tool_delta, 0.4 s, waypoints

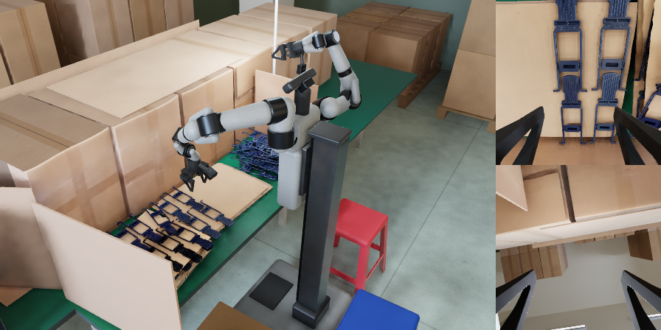R 141 689 1872, -75 46 48, -61 -18 -78, 89. L -210 1102 1462, 7 100 -3, -62 2 -78, 73. Camera 1277, 0 56 83, 100 0 0

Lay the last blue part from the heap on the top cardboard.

R500500500500500500500 L504502500499501499501
